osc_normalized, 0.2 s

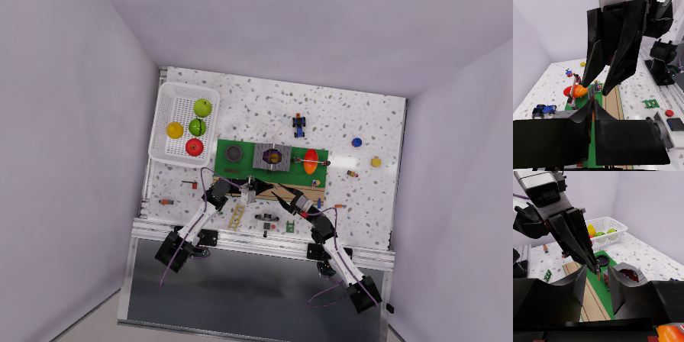R 257 -23 243, 48 87 12, 88 -48 -1, 34. L 266 5 220, 6 -100 2, -98 -7 -19, 4. Camera 274 52 1429, 4 1 -100, 13 -99 -1

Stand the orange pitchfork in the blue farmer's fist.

[0.002, 0.007, -0.001, 0.006, -0.002, 0.007, 0.21, 0.000, 0.000, 0.000, 0.000, 0.000, 0.000, 1.00]
